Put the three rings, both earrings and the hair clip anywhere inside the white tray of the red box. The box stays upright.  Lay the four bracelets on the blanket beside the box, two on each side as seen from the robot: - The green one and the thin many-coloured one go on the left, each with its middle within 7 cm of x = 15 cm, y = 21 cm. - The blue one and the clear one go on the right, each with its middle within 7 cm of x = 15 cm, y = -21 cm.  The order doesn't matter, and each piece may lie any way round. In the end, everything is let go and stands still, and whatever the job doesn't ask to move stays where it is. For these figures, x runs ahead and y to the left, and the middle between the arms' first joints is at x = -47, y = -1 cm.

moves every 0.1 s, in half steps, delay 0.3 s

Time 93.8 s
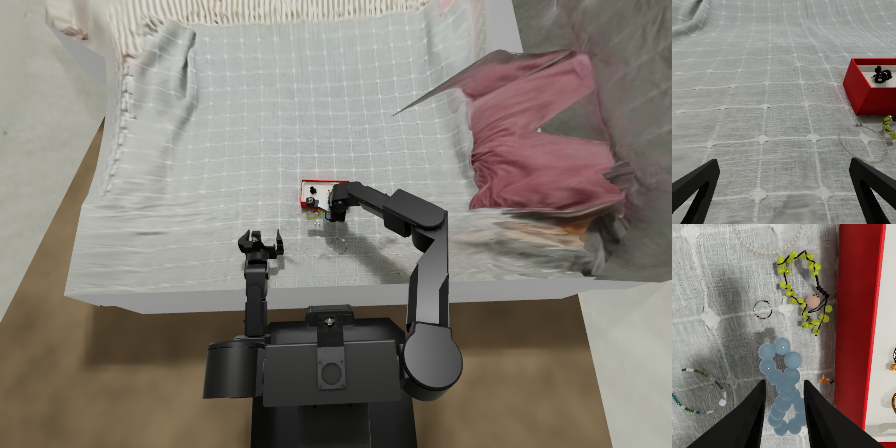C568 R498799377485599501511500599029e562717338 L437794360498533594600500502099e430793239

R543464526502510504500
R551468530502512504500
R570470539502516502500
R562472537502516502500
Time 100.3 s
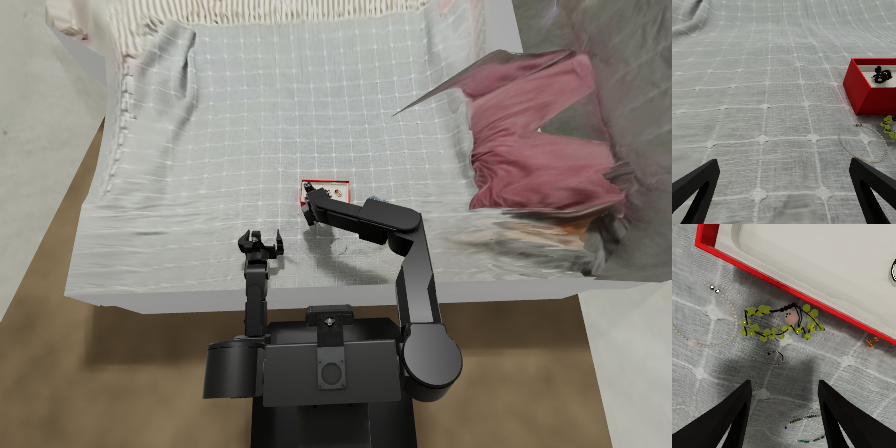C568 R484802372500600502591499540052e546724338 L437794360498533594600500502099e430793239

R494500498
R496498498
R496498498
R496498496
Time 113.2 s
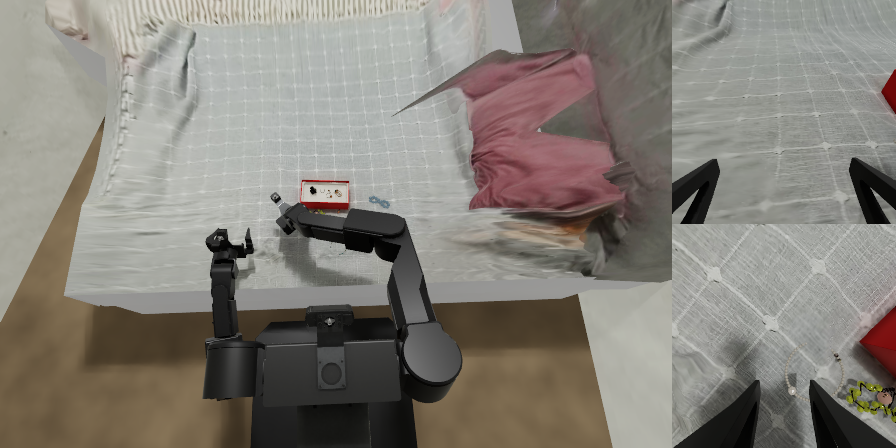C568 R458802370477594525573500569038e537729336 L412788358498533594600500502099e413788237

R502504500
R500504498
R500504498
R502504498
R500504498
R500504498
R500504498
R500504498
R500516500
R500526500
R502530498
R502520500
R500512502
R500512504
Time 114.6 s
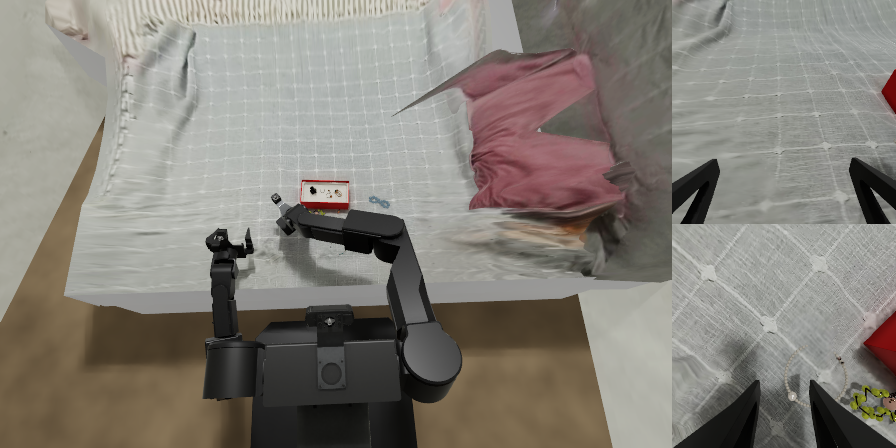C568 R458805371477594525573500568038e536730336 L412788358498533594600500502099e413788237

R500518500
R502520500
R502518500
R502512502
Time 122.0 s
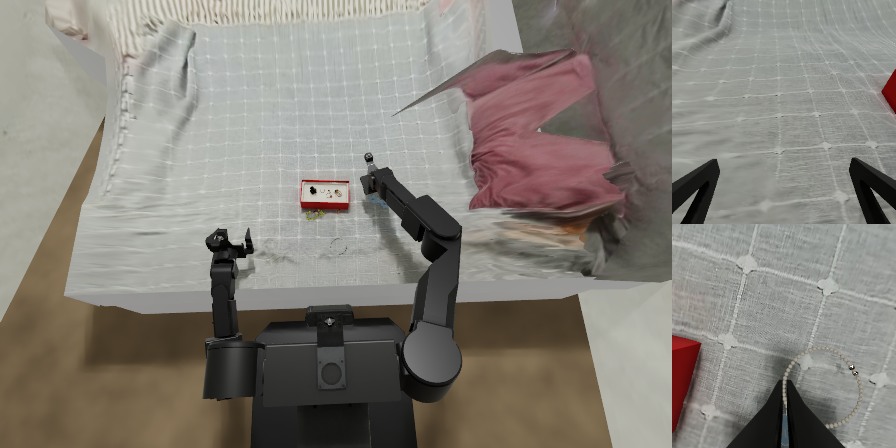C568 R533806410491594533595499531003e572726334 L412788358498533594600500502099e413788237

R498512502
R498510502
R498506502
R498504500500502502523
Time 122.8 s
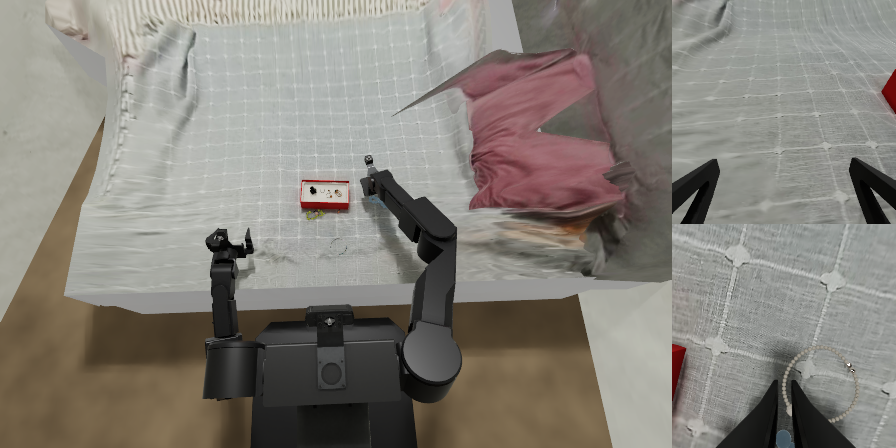C568 R533810411490594533595499531017e570729334 L412788358498533594600500502099e413788237

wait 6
R498478500 L530504497488504503500
R498456500 L560506495478508505500
R494454502 L562490501490510504500
R518442493 L568482503492510502500
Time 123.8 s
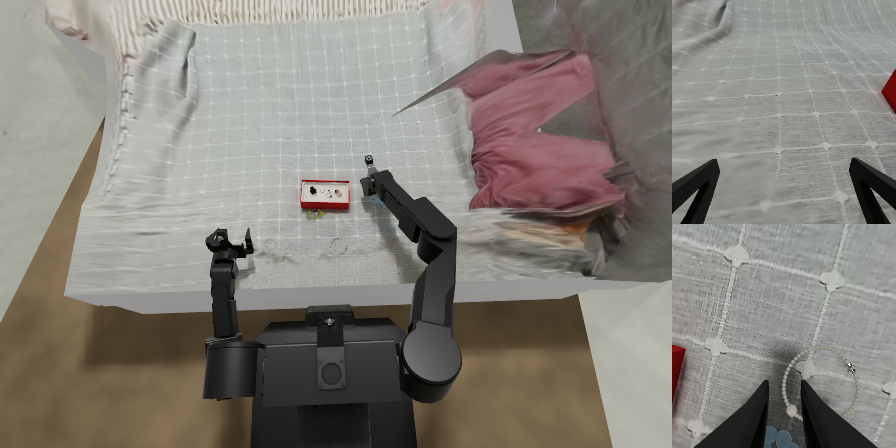C568 R533810411491594533596499529025e571729334 L412789358498536593600501502099e413788237

R537440474 L574496497482508503500
R540444464 L584492500484510501500
R536448460 L580488502486512499500
R526452451504494502500 L572490499484510501500
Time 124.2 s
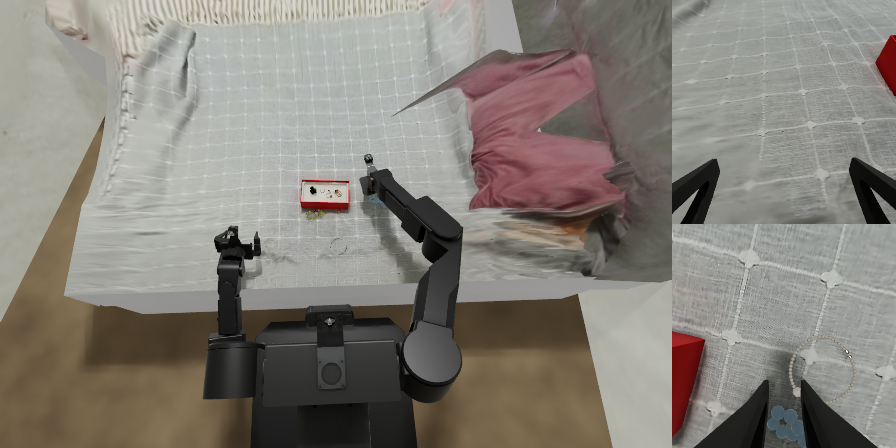C568 R534805408491594532596499529025e575726333 L421791357499550586600506497099e413789241

R533454443502494500500 L574492499484510503500
R528464463 L562488503494508500500
R526466465 L558490501492508500500
R532466455 L562496495484508501500
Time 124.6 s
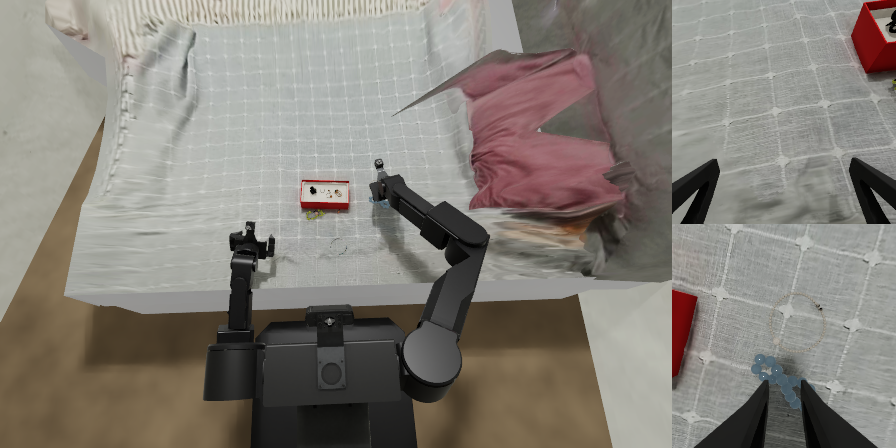C568 R541799398491594532596500529025e590723327 L433793356503563577599507491099e417790246

R545464442 L578490501484510501500
R542472462 L560488503492506500500
R532476459 L564492501490508500495
R532474451 L572502493480510503495
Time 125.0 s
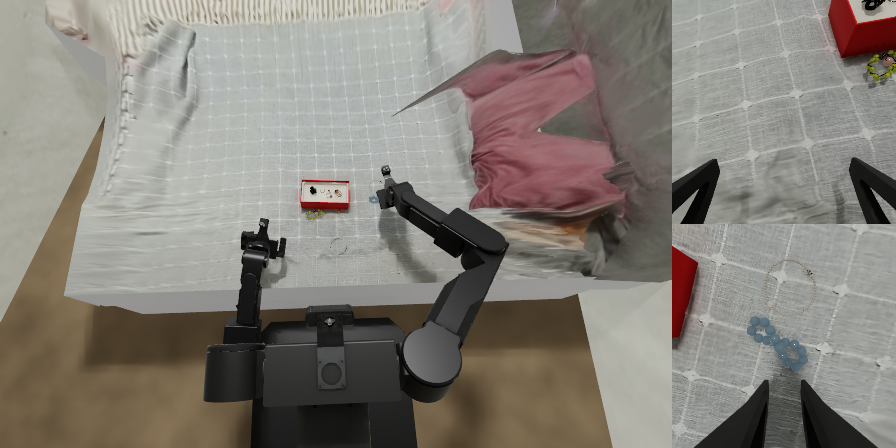C568 R547795389490594532596500529025e599720322 L442794355504572569599509485099e421791252

R536474446 L582496502482510501500
R533484469 L582500502482510501500
R507492488 L582510496476510503500
R496496498 L576510497478510501500
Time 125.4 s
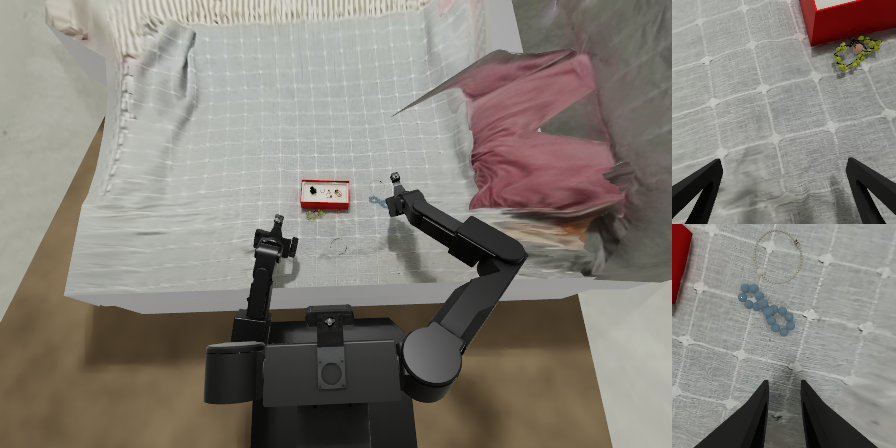C568 R554791381490594532595500530025e608718315 L453793354505580560597509479094e426792259

R496496498 L580506502480510501500e328372681
R498496498 L576510493474512507500e301312738
R498496498 L532518493475514527500e348316716
R496496498 L539536484469512527500e438334683
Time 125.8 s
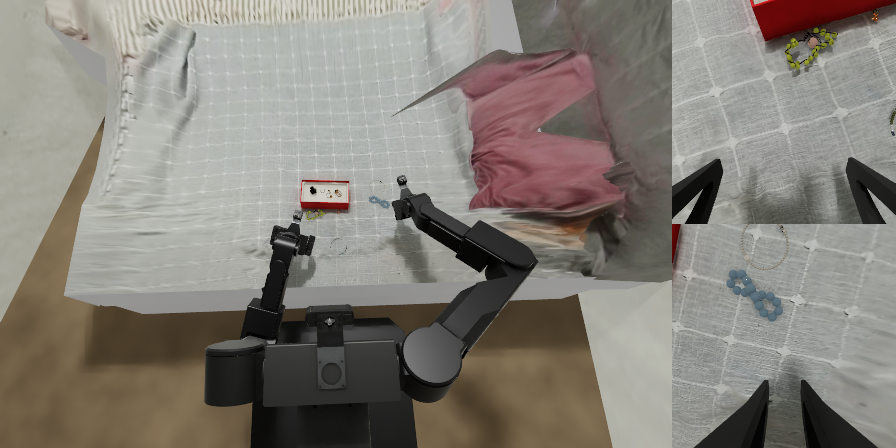C568 R557790378490594532596500529025e612716312 L469794353511587548596503473094e430788271

R498496498 L555542480467514523500e510374643
R500494500 L552520498481514517500
R500496500 L562512499482510507500
R500496500 L573522487476510505500e566462557
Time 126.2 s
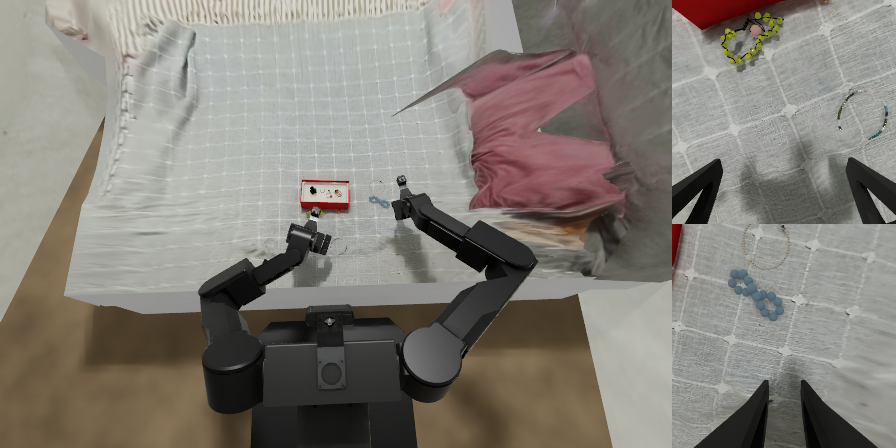C568 R557790378490594532596500529025e612716312 L480796352508595530594502466094e410763303

R500496502 L564512497484510507500e564458555
R500496502 L542498510494506506500
R502496502 L534512497490504504500
R502496502 L532518491488504503500
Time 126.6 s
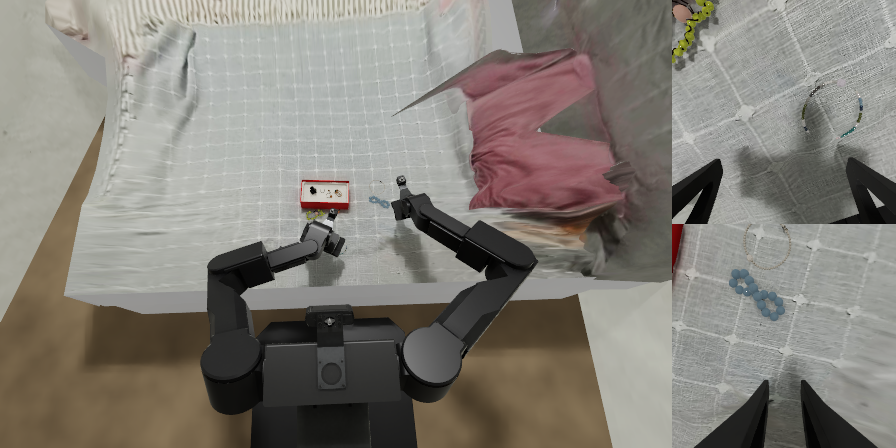C568 R556790378490594532596500529025e612716312 L491799350504599514591502459094e418753316

R502496502 L536518492490506502500e537472526
R502496502 L532512493492506502500e531464529
R502496502 L518500507500506506500
R502496500 L524504501496504502500
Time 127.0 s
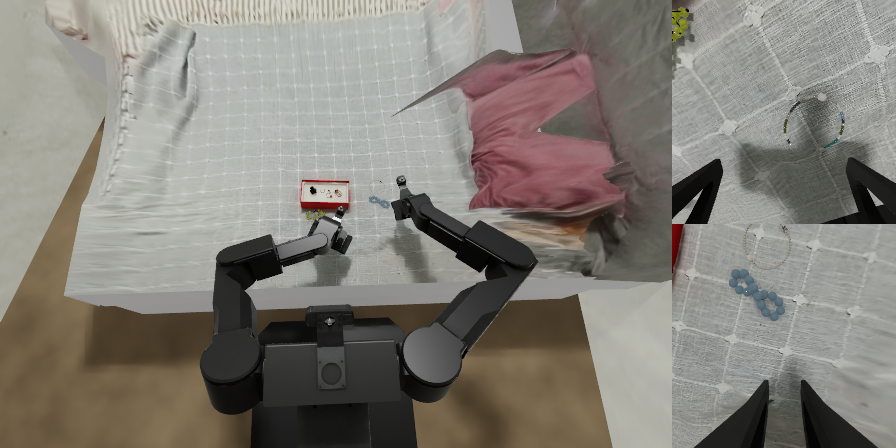C568 R556790378490594532596500529025e612716312 L496801350503600506590500457094e425749321

R502496502 L526512491492504502500e529478517
R500496502 L526510491492504502500e531470521
R500496502 L518502505500504504500
L516500501
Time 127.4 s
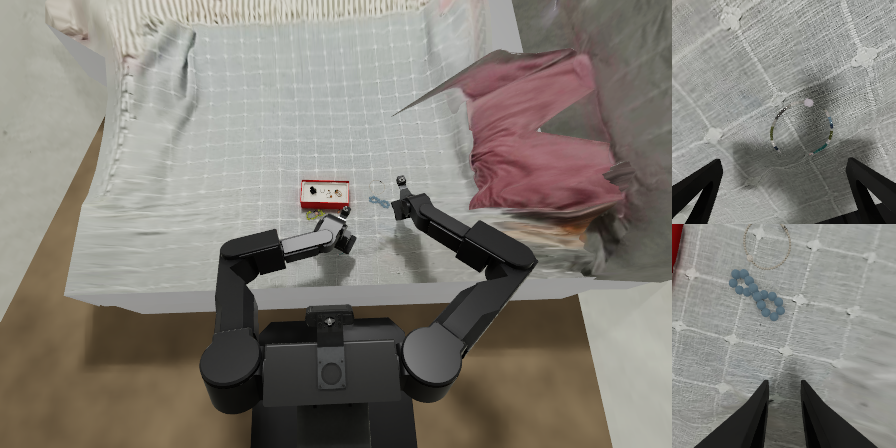C568 R556790378490594532596500529025e612716312 L499803350502600502590499456094e428745324

R502496502 L512504495e514492507
L512502491e512492505
L510498496
R500496502 L512498497
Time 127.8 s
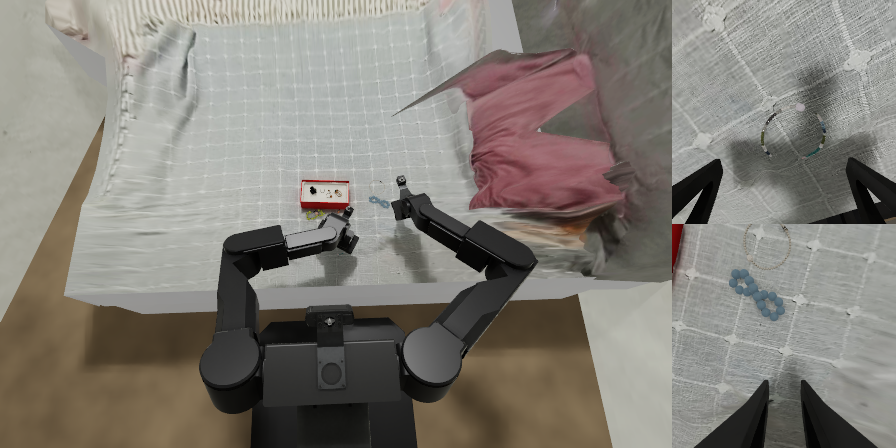C568 R556790378490594532596500530025e612716312 L501803350501600500589499455094e431741327

L512498495
L512498495
L512498495
L512498495
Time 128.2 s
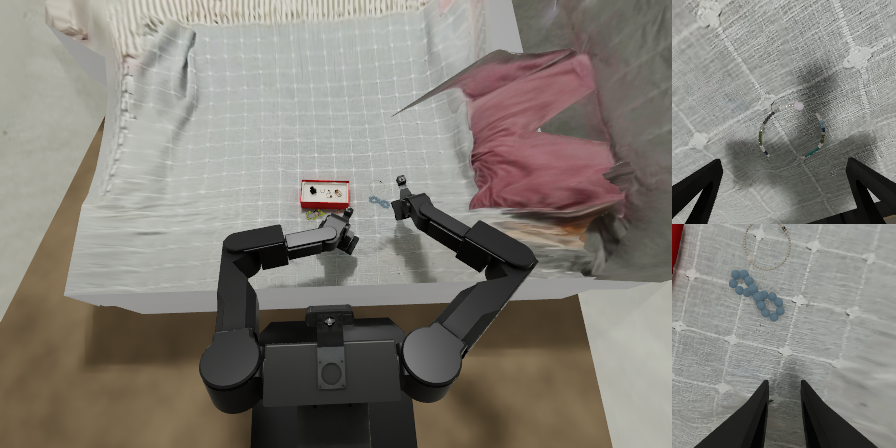C568 R556790378490594532596500530025e612716312 L500804350500600499589499455094e431740327

L512498497
L512498497
L506500498
L504500498
hold
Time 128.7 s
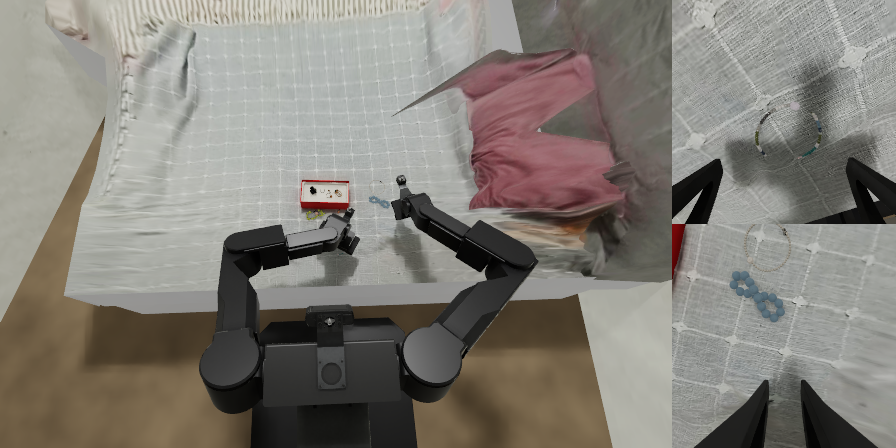C568 R556789378490594532595500530025e612716312 L501803350500600499589499455094e432740327

hold
hold
hold
hold
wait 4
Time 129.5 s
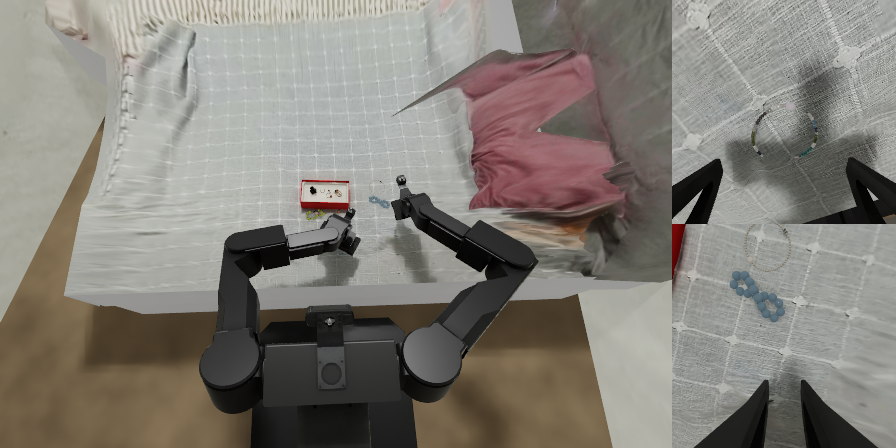C568 R556789378490594532595500530025e612716312 L502803350500600499589499454094e432740327

L500514502
L500524502
L498532500
L496526496e508486508
L496526492e508482508
L492516502502502506500
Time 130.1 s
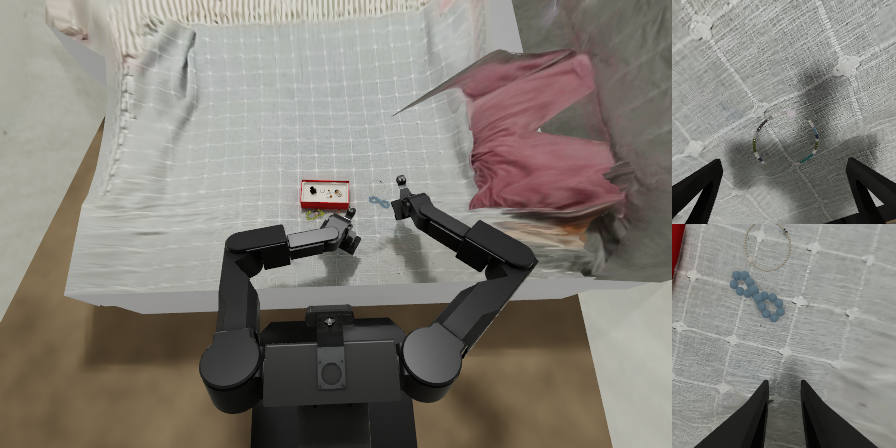C568 R556789378490594532595500530025e612716312 L502804351501600501589500454094e433740327

L498510510
L500518502
L498522498e506496502
L496518498e506492504
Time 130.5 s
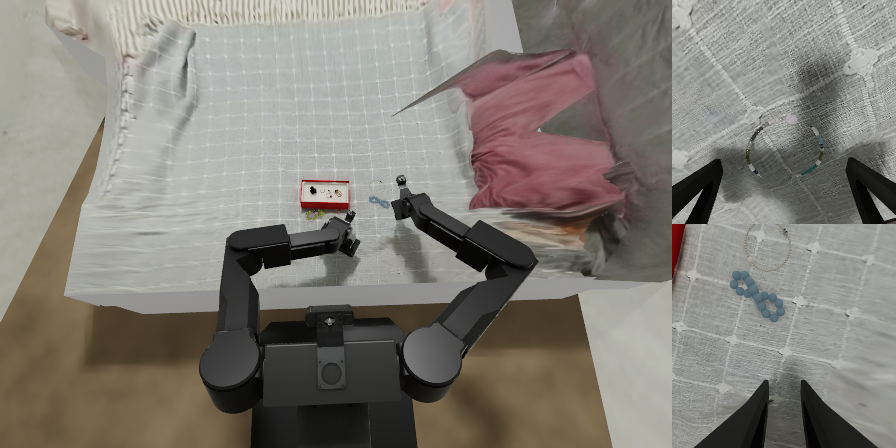C568 R556789378490594532595500530025e612716312 L502809350500600500589500454094e434739328

L494510498
L496504502
L496504502
L496504502
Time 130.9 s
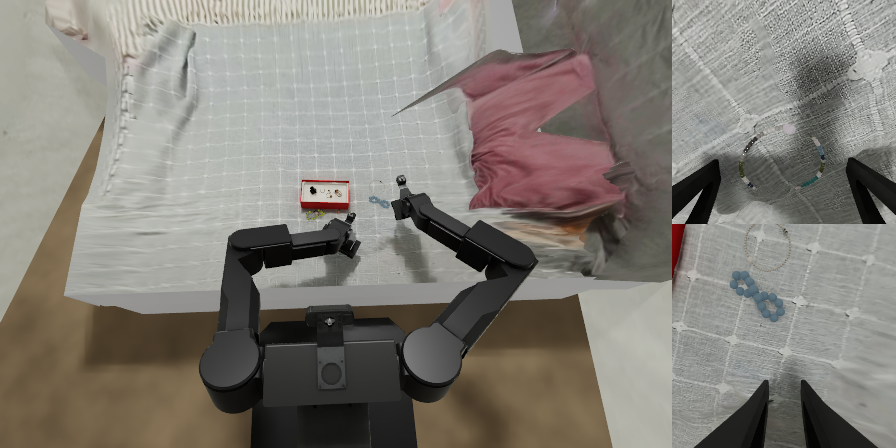C568 R556789378490594532595500530025e612716312 L502811350500600500588500453094e435738329

L496504502
L496504502
L496504502
L496504502
L496504502
L496504500
L496504500
L496504500
L496504500
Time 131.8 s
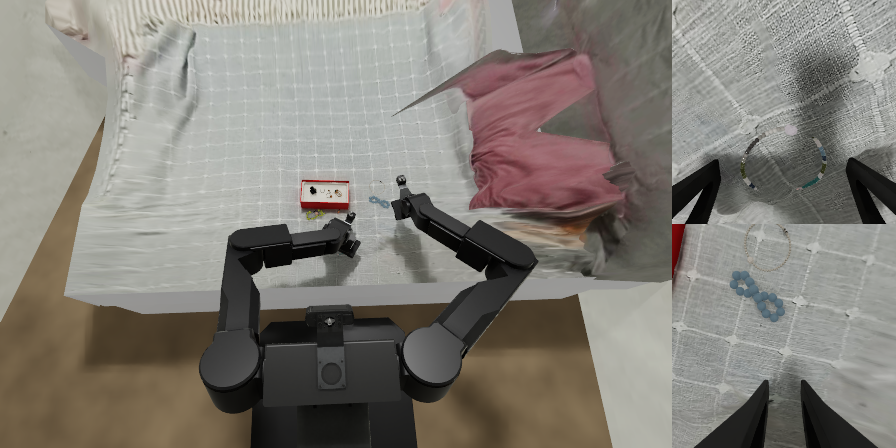C568 R556789378490594532595500530025e612716312 L502811350500600500588500453094e435738329

L496504500
L496504502
L498502502500500500495
L498502502500500500495
L496502502500500500492
L496502500500500500492
L498500498500500500492
L498500498500500500492
L498500498500500500492
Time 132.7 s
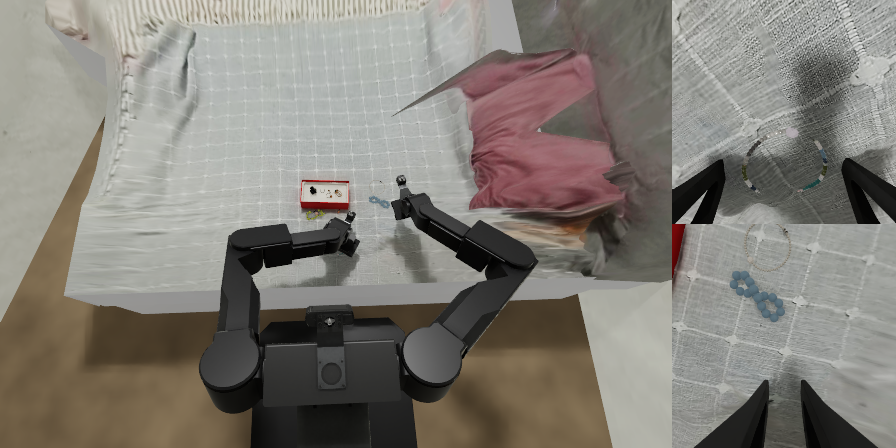C568 R556789378490594532595500530025e612716312 L502811351500600501588500453085e435738329

L500500496500500500492
L500500496498500500492
L500500496498502500492
L498500496500502500492
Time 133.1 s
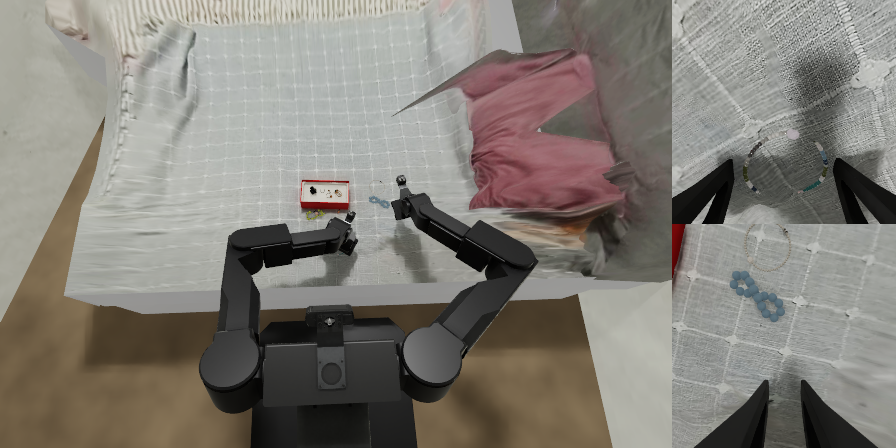C568 R556789378490594532595500530025e612716312 L502811351500600501589500454073e435738329

L498500496500500500492
L498500494498500500492
L500500494498502500492
L500500496498502500492
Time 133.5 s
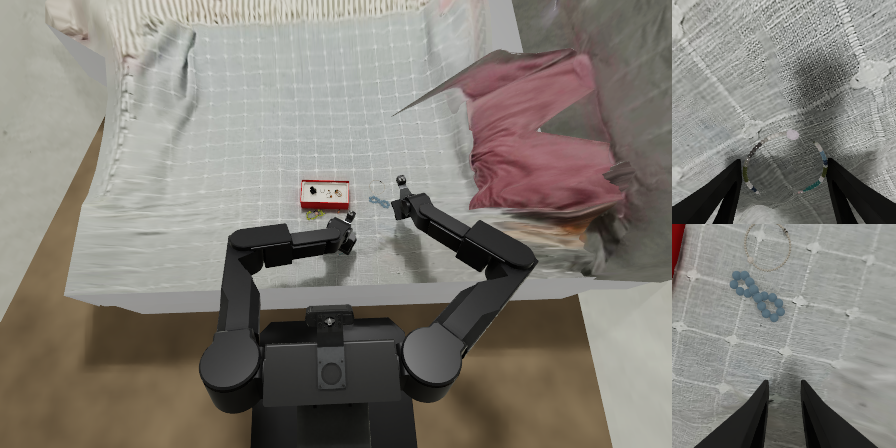C568 R556789378490594532595500530025e612716312 L503811351501600501589500454061e435738329

L500500496500500500495
L498500496500500500506
L498500496
L500500494
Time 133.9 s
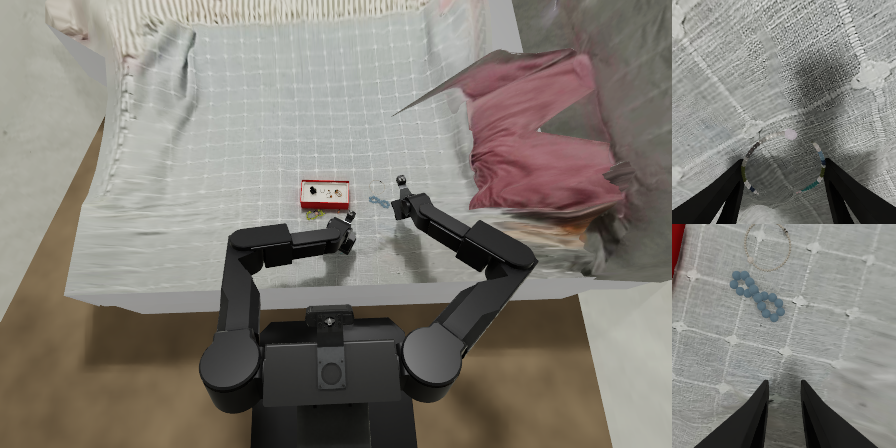C568 R556789378490594532595500530025e612716312 L502811351500600501589500454058e435738329

L500500494
L500500494
L500500494
L500500494
L500500494
L500500494
L500500496
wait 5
L498476498
L498452498
L481444517
L464440538
